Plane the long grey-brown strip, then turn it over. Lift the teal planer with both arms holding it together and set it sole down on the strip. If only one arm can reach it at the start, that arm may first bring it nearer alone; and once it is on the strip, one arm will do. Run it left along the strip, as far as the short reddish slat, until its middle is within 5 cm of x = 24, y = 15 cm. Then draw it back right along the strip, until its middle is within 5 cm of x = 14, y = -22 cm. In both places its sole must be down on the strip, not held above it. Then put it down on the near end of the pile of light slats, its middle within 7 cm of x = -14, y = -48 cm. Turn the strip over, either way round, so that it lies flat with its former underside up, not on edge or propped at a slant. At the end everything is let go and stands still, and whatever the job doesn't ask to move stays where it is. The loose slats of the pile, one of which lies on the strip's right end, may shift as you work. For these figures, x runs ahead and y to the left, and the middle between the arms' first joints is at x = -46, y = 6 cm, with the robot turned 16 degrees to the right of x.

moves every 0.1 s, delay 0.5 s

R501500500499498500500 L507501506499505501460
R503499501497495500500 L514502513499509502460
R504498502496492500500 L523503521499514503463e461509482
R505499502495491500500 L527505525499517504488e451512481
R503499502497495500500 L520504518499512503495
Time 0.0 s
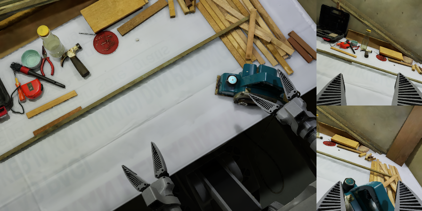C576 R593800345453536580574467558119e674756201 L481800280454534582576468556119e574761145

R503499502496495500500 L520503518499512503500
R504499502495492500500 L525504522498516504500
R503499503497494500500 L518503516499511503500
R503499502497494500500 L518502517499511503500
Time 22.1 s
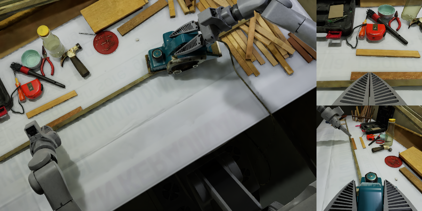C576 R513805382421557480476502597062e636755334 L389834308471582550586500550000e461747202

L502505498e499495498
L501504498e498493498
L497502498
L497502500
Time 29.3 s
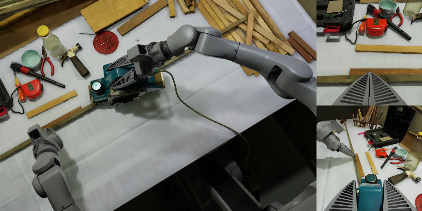C576 R452805347420557480477503597061e594758324 L389840308470581551586500551000e461747201

R485500490 L501503498
R488500491 L501503498
R490500493 L501503498
R492500495 L501503498
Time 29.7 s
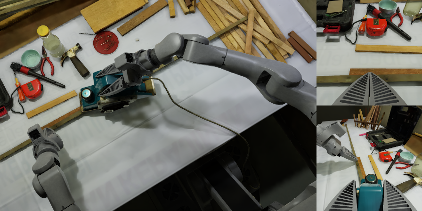C576 R444805341421557479477504597061e586756319 L389840308470581551586500551000e461747201

R493500495 L501503498
R493500495e490497491 L501503498
R493500495 L501503498
R495501494 L501503498
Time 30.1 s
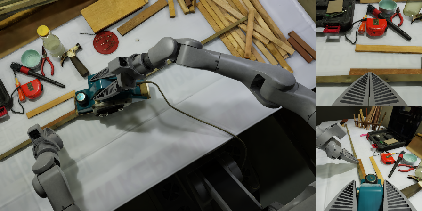C576 R439805338421557480478504597061e581755316 L389840308470581551586500551000e461747201

R499505493 L501503498
R500506496 L501503498
R500505497 L501503498
R500504499 L501503498
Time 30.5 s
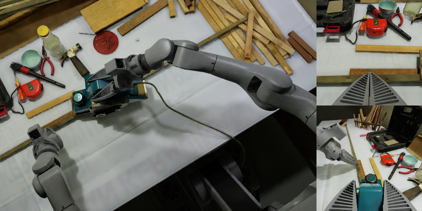C576 R437804338420557481478502597061e579754314 L389840308470581551586500551000e461747201

R500503498 L501503498
R499503498 L501503498
R499503497 L501503498
R500502497 L501503498
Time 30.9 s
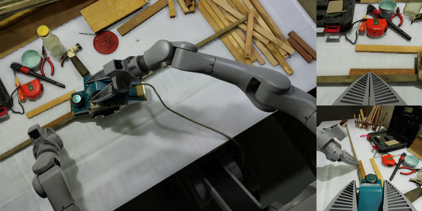C576 R437805337420557480477503597061e578754313 L389840308470581551586500551000e461747201

R500502497 L501503498
R500503498 L501503498
R500503498 L501503498
R500503498 L501503498
